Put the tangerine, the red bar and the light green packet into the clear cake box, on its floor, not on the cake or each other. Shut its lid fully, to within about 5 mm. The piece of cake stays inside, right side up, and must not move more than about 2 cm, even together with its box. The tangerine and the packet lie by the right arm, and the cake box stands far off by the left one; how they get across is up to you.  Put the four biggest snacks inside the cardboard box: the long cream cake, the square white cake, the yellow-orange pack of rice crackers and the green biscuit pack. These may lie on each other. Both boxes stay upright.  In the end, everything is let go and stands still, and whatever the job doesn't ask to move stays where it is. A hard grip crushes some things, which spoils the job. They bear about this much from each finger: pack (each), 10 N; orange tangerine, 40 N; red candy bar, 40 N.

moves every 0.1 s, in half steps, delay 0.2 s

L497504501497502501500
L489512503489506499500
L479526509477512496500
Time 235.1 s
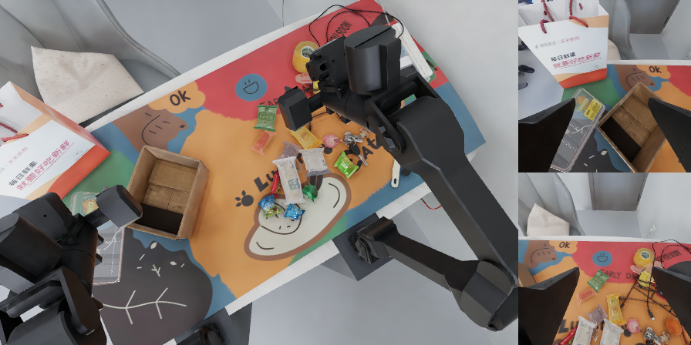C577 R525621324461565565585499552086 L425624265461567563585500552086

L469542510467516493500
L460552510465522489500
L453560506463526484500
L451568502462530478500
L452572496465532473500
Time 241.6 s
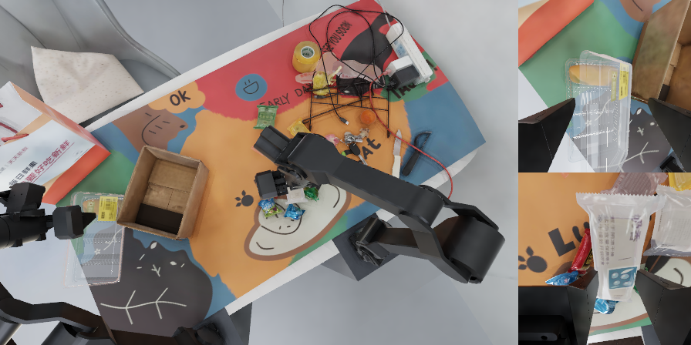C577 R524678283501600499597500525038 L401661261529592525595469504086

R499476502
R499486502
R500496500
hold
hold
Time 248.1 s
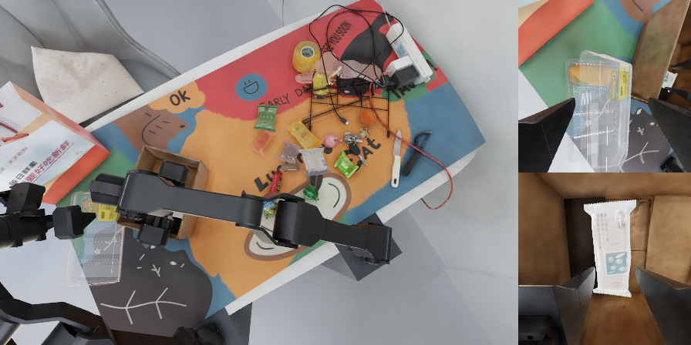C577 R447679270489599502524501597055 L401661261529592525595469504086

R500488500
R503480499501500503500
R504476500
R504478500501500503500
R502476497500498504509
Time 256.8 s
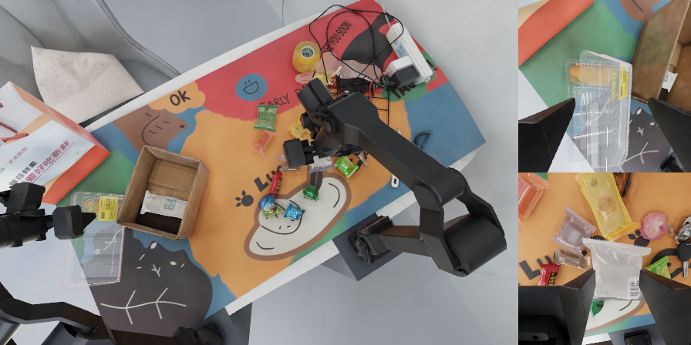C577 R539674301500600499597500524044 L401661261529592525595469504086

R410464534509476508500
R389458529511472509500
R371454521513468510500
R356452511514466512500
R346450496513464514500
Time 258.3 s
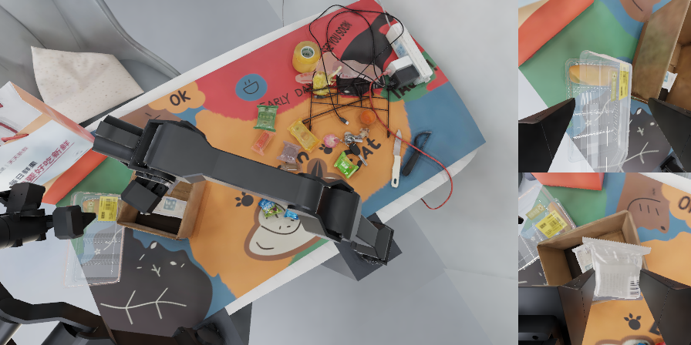C577 R448649282463592511550510586044 L401661261529592525595469504086

R489500487
hold
hold
hold
hold
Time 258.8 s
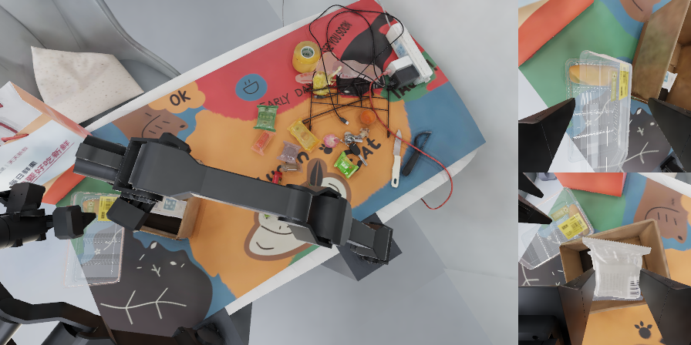C577 R445648278461592509546511588044 L401661261529592525595469504086

hold
R501510503499500497500
R502520505498500495500
R502526505499500493500
R502528505498500495500
R502526505498500495500
R503528504499500493500
R502526505499500493500
R502526505498500495500
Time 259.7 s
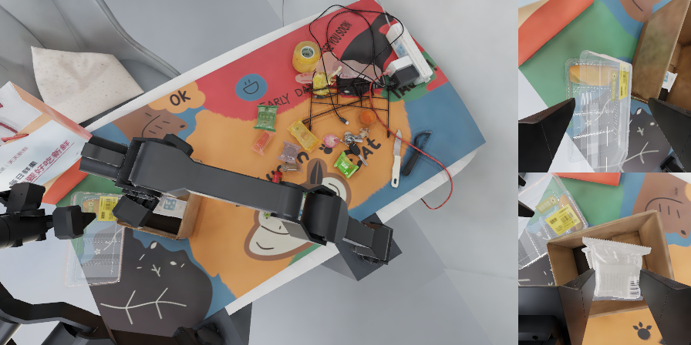C577 R445655280467594508548509588044 L401661261529592525595469504086

R503528504498498495500
R503528506499500493500
R503528506499500493500
R503526506498500495500
R503528506497500494500
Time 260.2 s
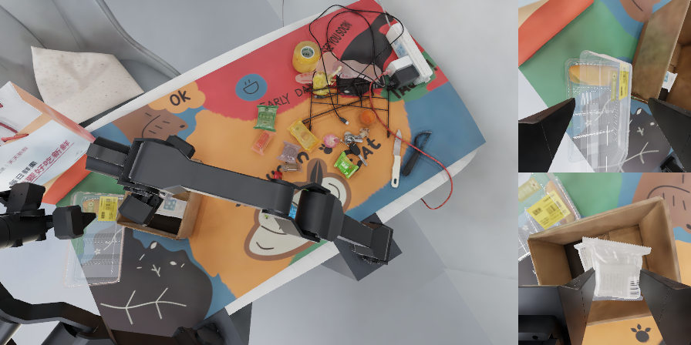C577 R446662281472596507548507588044 L401661261529592525595469504086

R502528505498500492500
R502526505499500493500
R502526505498498495500
R502528505498498495500
R501528507499500493500
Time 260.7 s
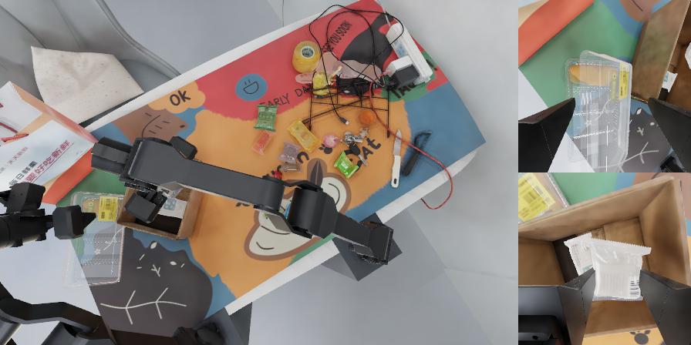C577 R447668282477597506548506587044 L401661261529592525595469504086

R502526505498500495500
R503524504498500495500
R503516504
R502514505499500497500
R501516503499500497500
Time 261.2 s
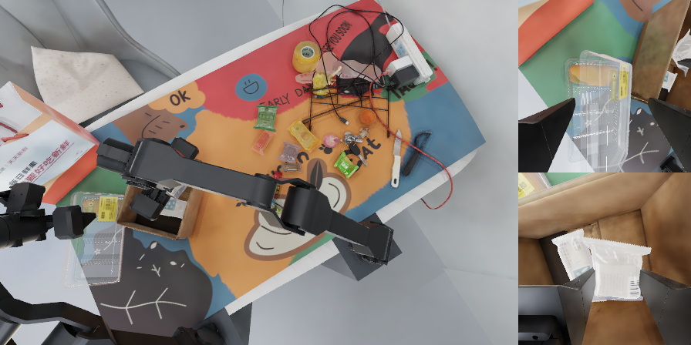C577 R448674284482598505548505587044 L401661261529592525595469504086

R501516503500500496500
R502510501499500497514
R500504500498500499510
R500500500500500500509
hold
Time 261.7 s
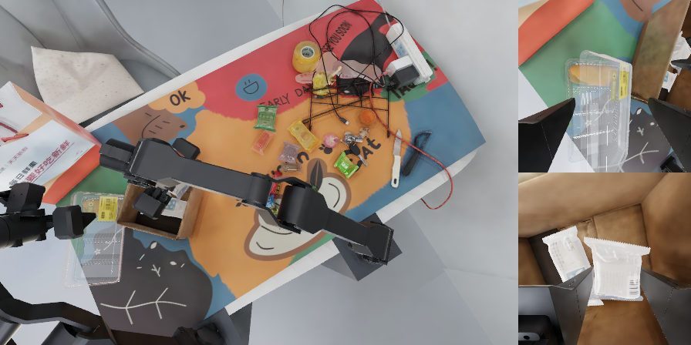C577 R448677284484599505549504587058 L401661261529592525595469504086

R500502500501500498505
hold
R500490500501500503500
R503482499
R505474498
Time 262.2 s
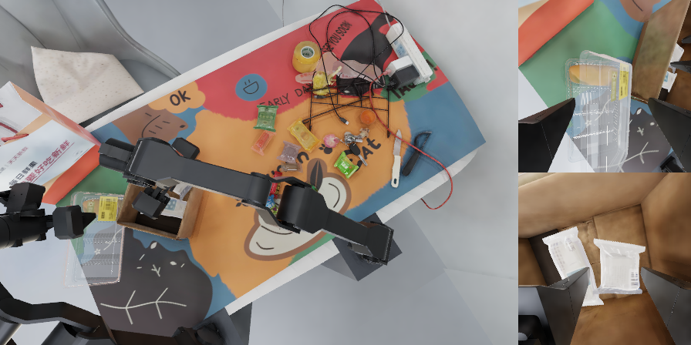C577 R448676284484599504549504587061 L401661261529592525595469504086

R504472497501498503500
R505476498501500503495
R504476500503500504495
R503484499501500503495
R502494501
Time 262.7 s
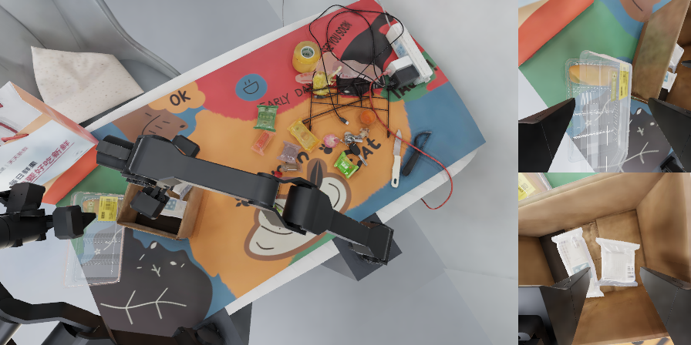C577 R449670284481598505548505588053 L401661261529592525595469504086

hold
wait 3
R517480503
R558440507499504502500
R593410506497508501500
R582424505497506501500
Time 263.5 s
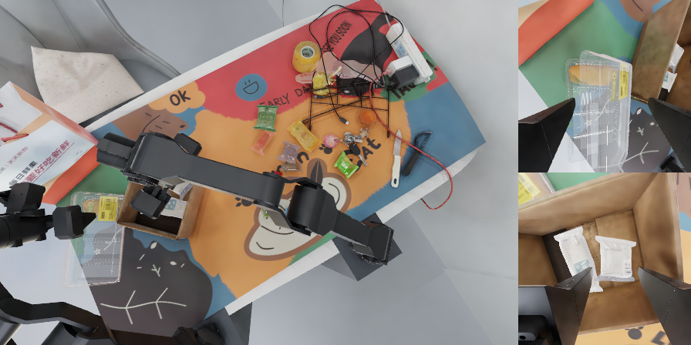C577 R454665285481598505549505587054 L401661261529592525595469504086

R543466501
R510494499
hold
hold
hold
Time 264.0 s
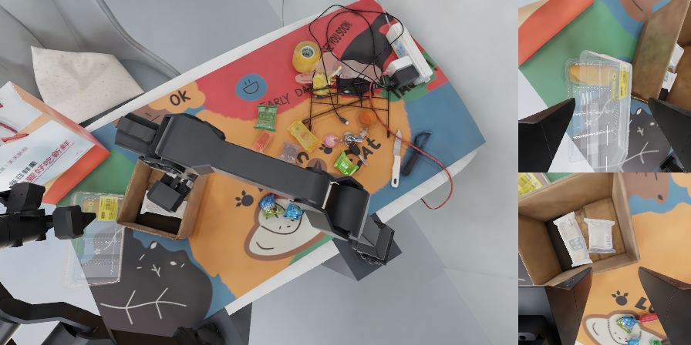C577 R464654285480598505551506586054 L401661261529592525595469504086

R509504512
R534512542502506497500
R571524577502512492500
R607534604500518488500
R640544611499520486500
R664552604497520485500
R680554583494522485500
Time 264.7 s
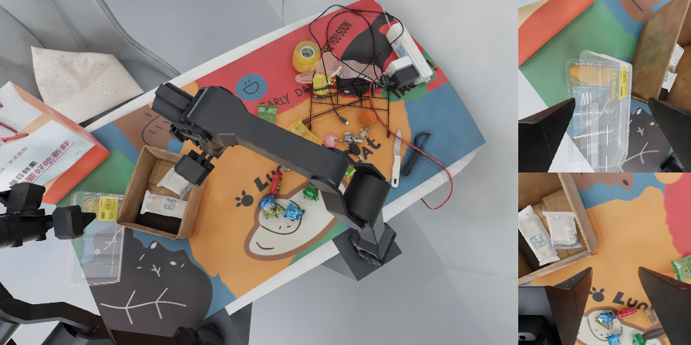C577 R484661304488599506561503579054 L401661261529592525595469504086

R682554559492522486500
R672552533492520489500
R645546511493516492500
R609534497495512493500
R565520495496508495500
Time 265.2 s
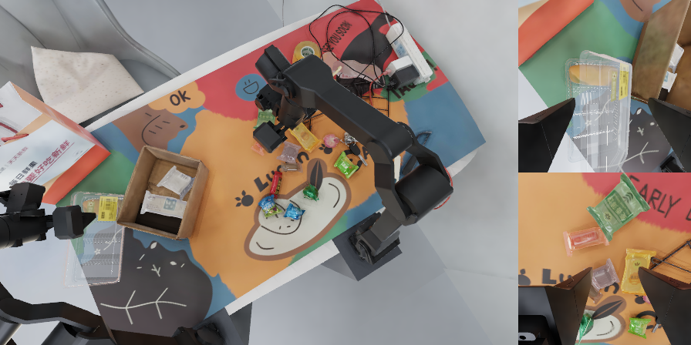C577 R527673317499600501574501567054 L401661261529592525595469504086

R524506498
R503502499
R498498499
R498500499
hold
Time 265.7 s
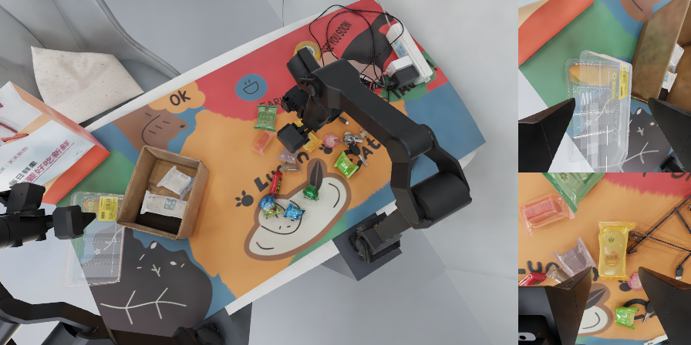C577 R535675317501600499576500565054 L401661261529592525595469504086

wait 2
R500510500
R503518499
R500524500500498500500
R500524500
R500522500
R500522500
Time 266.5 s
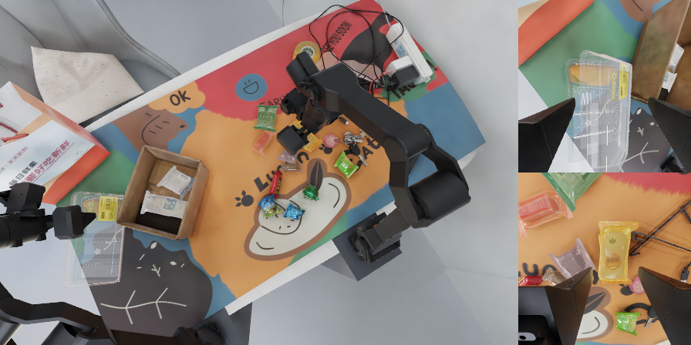C577 R535679317501600499576500565054 L401661261529592525595469504086

R500522500
R500524500
R501524503
R501524503
R500514500500500500495
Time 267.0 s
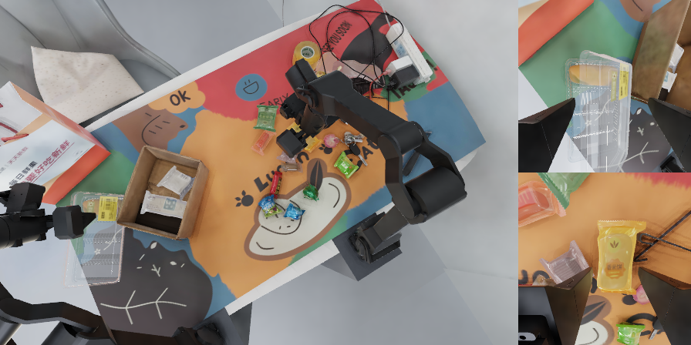C577 R535685317501600499576500565054 L401661261529592525595469504086

R500504500500500500495
R500500500500500500495
R500500500500500500495
R500500500500500500495
R500500500500500500495
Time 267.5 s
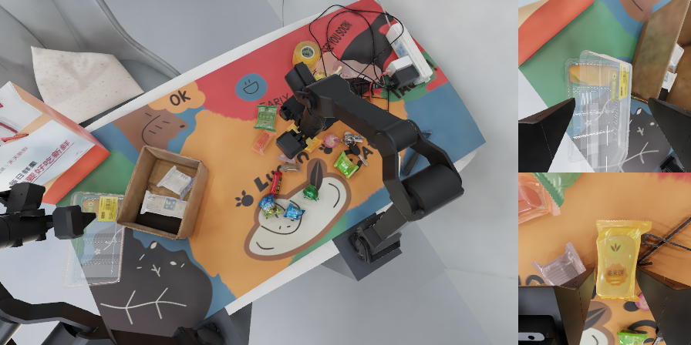C577 R535687317501600499576500565042 L401661261529592525595469504086

R500500500500500500495
R500500500500500500495
R500500500500500500495
R500500500500500500495
R500500500500500500495
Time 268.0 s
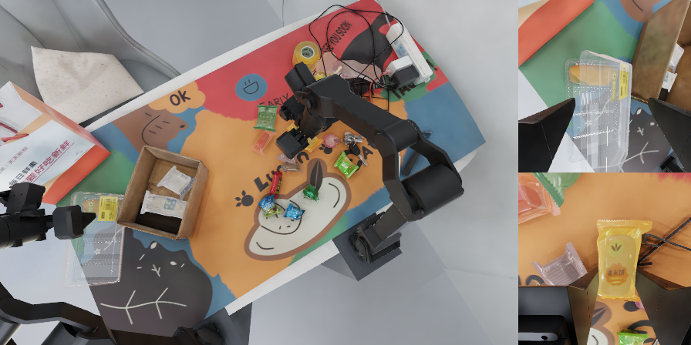C577 R535687317501600499576500565037 L401661261529592525595469504086

R500500500500500500508
R500490500
R500482500
R500476500
R500478500
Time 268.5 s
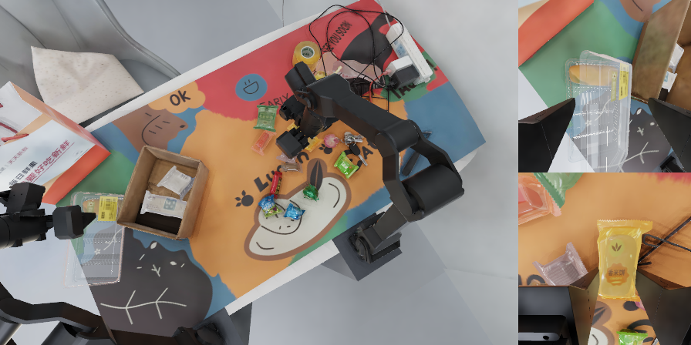C577 R535685317501600499576500565036 L401661261529592525595469504086

R499476502
R499476502
R500476500
R500478500
R500476500
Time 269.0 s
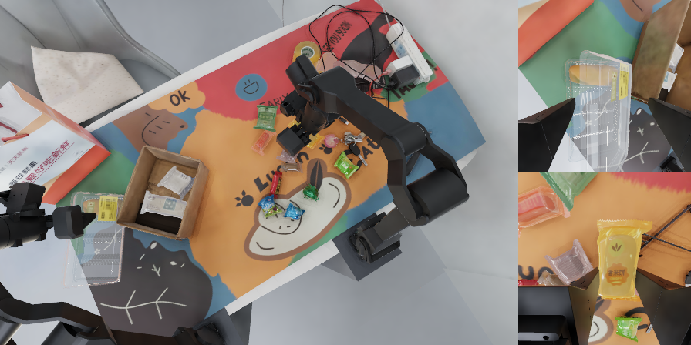C577 R535680317501600499576500565036 L401661261529592525595469504086

R500476500
R500486500
hold
hold
hold
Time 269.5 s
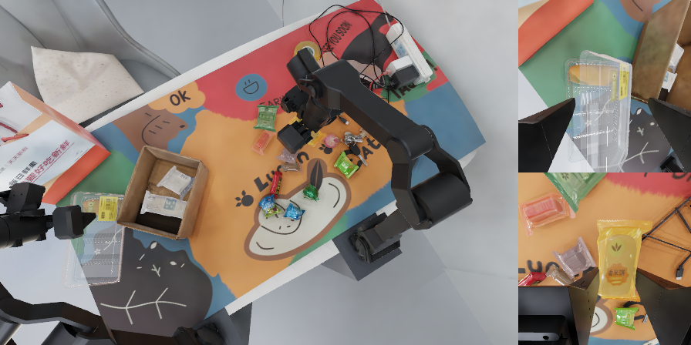C577 R535676317501600499576500565036 L401661261529592525595469504086

hold
R490496501500496500500
R464488507503490502500
R428474514509480505500
R389462513511472509500
R358452503515464511500
R333444486515458513500
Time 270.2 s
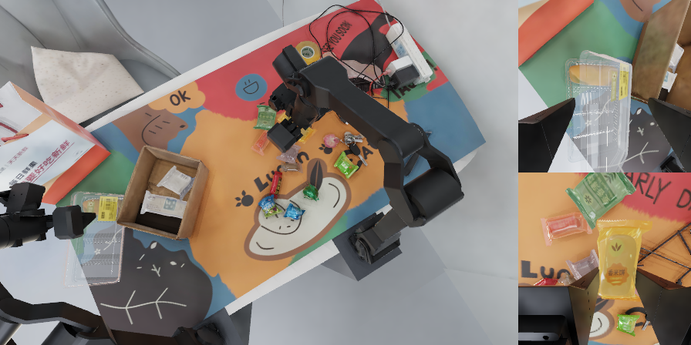C577 R522671319498600504567499574036 L401661261529592525595469504086

R317440461516454516500
R312436435517452519500
R314436406514452520500
R327436387513454519500
R350442374510456519500
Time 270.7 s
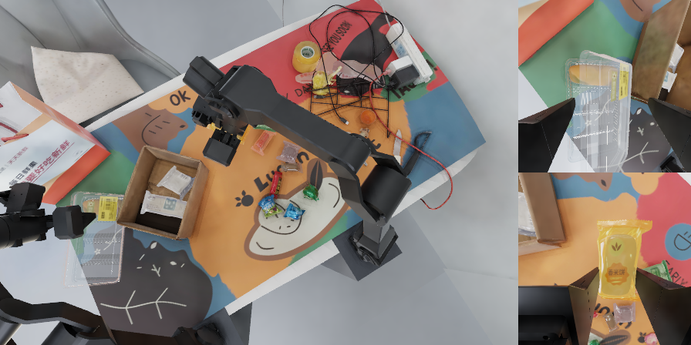C577 R477657307480597513533494594036 L401661261529592525595469504086

R377448376508460518500
R405458387506468515500
R435468408503476511500
R463482443503486506500
R485494478501494503500
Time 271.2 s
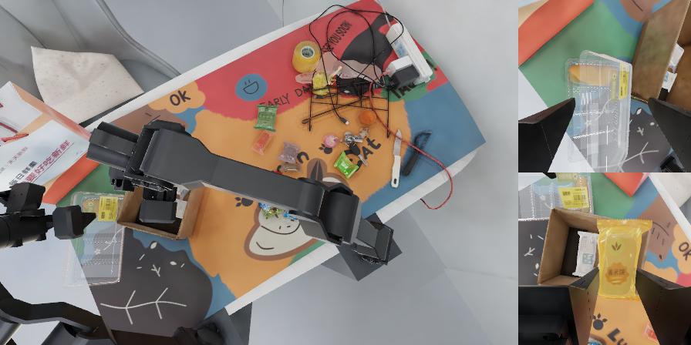C577 R448646278463592509503491600036 L401661261529592525595469504086

R497500496
hold
hold
hold
R499510497499500497500
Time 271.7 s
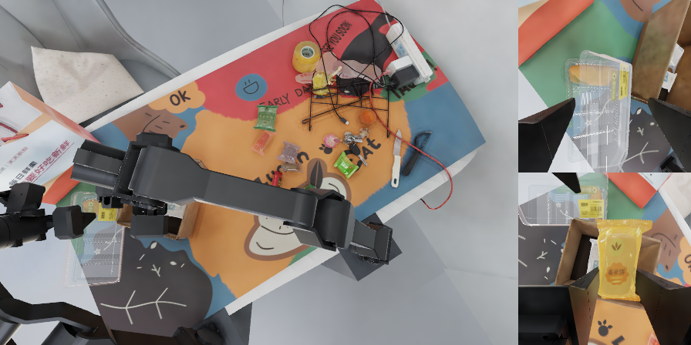C577 R446645276461592509501491600036 L401661261529592525595469504086

R498520495498500495500
R497526494
R498528495498500495500
R499528493498500495500
R499524493498500495500
R497526494498500492500
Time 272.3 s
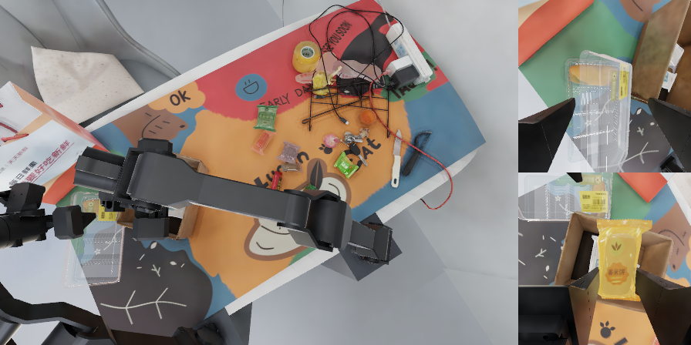C577 R446651274466594507500492600036 L401661261529592525595469504086

R497524494498500495500
R497526494498500495500
R498528495498500495500
R497524494498500495500
R498526492497500494500
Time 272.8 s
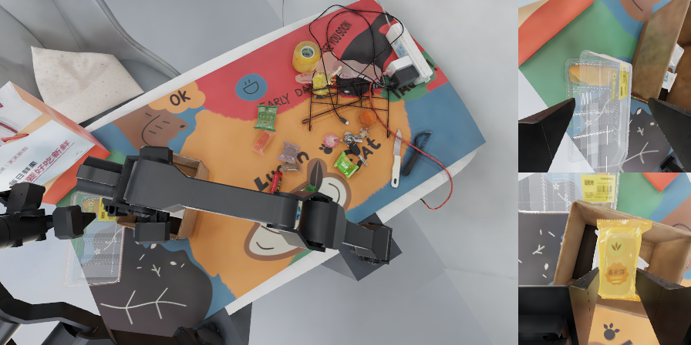C577 R445658272471595506499494600036 L401661261529592525595469504086

R498526492498500495500
R498526492498500495500
R497526494499502493500
R497524494498500495500
R498526495498500495500
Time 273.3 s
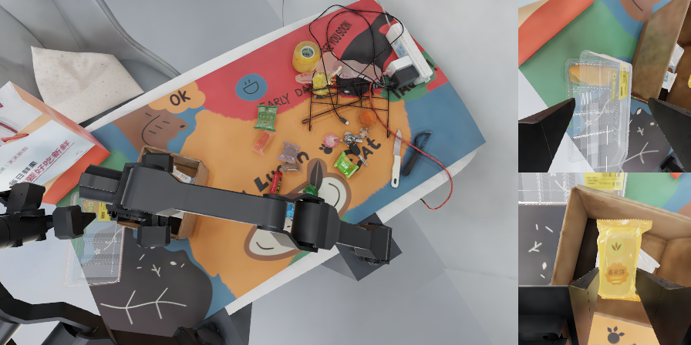C577 R445664270476597505499495600036 L401661261529592525595469504086

R498524492497500494500
R498526492497500494500
R497524494498500495500
R498516495
R497514496499500497500
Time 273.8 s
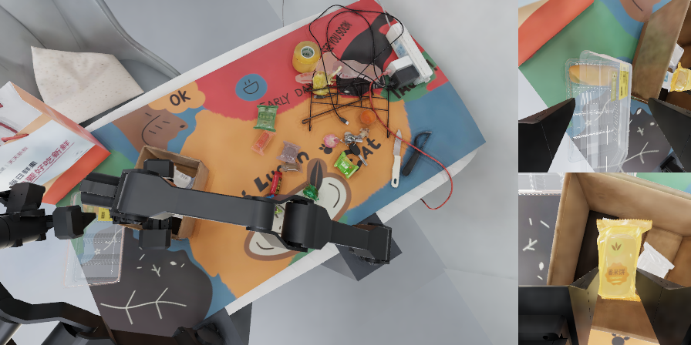C577 R445670269481598503499496600036 L401661261529592525595469504086

R499516497497500496500
R498516495
R500510496499500497514
R501502498501500498507
R498498499500500500506
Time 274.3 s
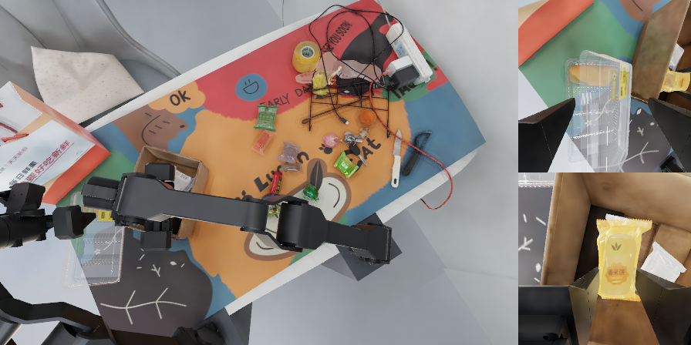C577 R445674268484599502499497600043 L401661261529592525595469504086

hold
R500500500500500500506
hold
R502490501
R503480499501500503500
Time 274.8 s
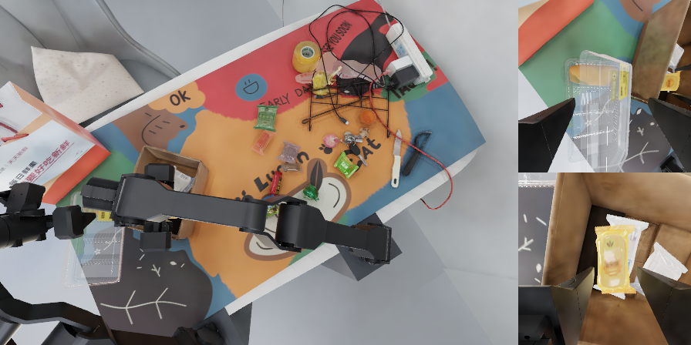C577 R445674267484599502499497600050 L401661261529592525595469504086

R504476500500500504505
R504476500500500504505
R504476500501500503512
R504474500501500503508
R503484499501500503505
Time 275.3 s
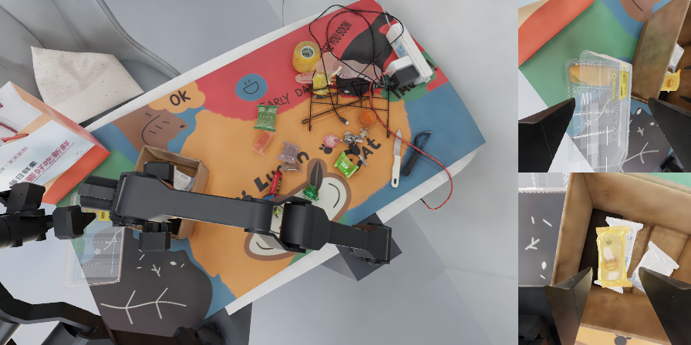C577 R446669267482598503499497600059 L401661261529592525595469504086

R501494498
hold
hold
hold
hold
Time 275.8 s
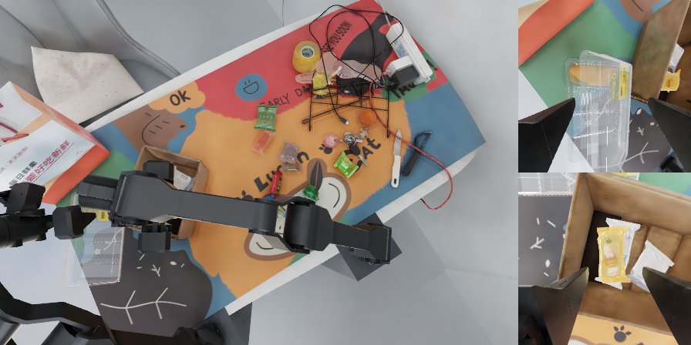C577 R446667267480598503499497600064 L401661261529592525595469504086

R512492520498510499500
R540472568496536503500
R577452617493564505500
R602444633492578507500
R604450616493572508500
R576468573495550504500
R532488529496520503500
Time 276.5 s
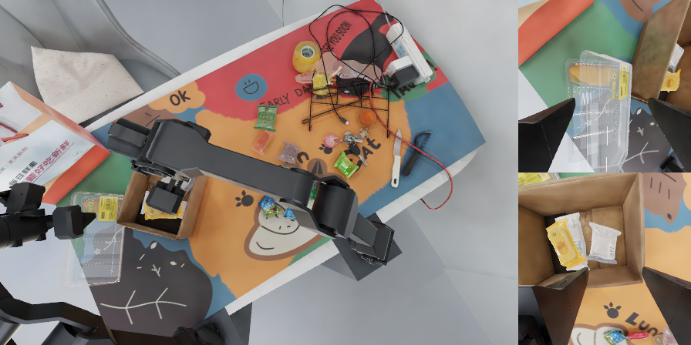C577 R464656292479597509548502588064 L401661261529592525595469504086

R506498506
hold
hold
hold
hold
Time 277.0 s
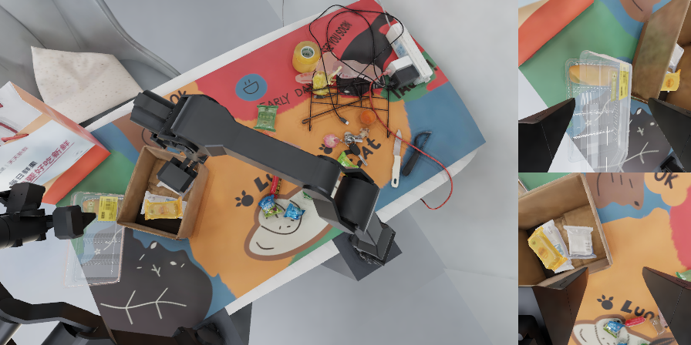C577 R468654296479597510555503584064 L401661261529592525595469504086

R508504511499508497500
R526518540495526497500
R552536575490550494500
R582554604483572490500
R602564613480586491500
R616566607480592491500
R622564594481590489500
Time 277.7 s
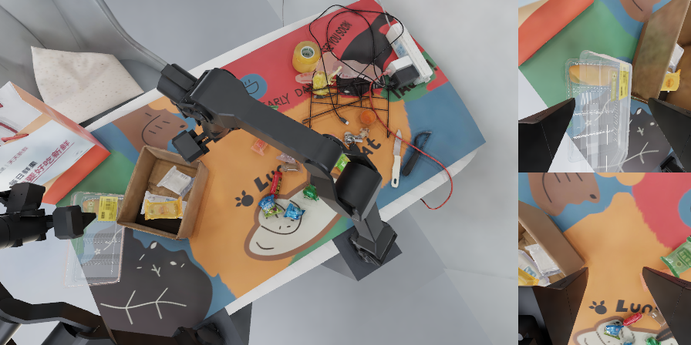C577 R483663314490599508587505549064 L401661261529592525595469504086

R614556576483580490500
R593542555488564493500
R559526529493540496500
R524512511497516498500
R503502502
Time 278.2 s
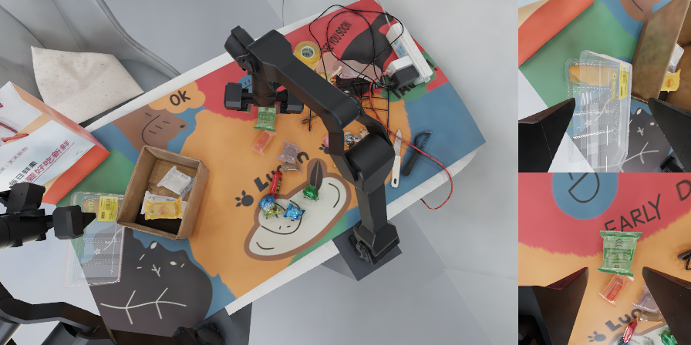C577 R508675331500600500599500488064 L401661261529592525595469504086

R497500501
hold
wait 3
R500510500
R500518500
R497522501502502501500
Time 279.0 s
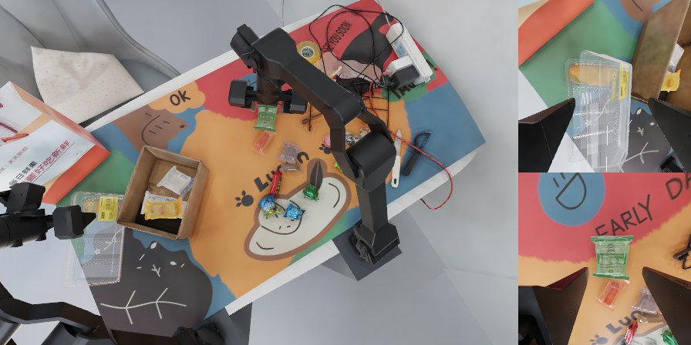C577 R508676331500600499599500487064 L401661261529592525595469504086

R496522503
R499522502
R499520502
R500522500
R499522502
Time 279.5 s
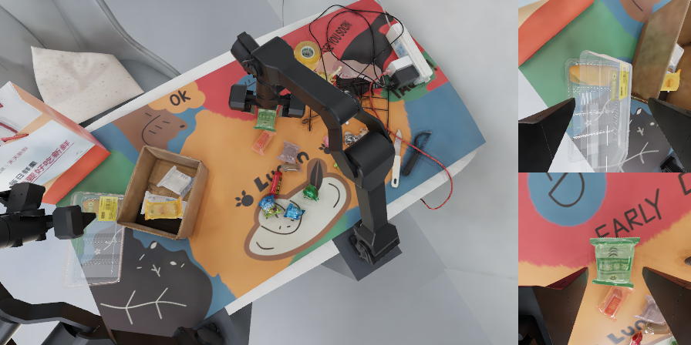C577 R508682331500600500599500487064 L401661261529592525595469504086

R500524500
R499522502
R500512500499502502495
R500504500500502500495
hold
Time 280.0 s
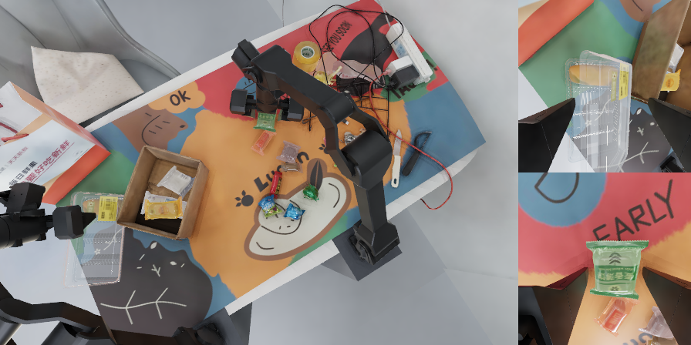C577 R508687332500600499599500486061 L401661261529592525595469504086

hold
hold
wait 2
R499498502500500500495
R500498500500500500495
R500500500500500500495
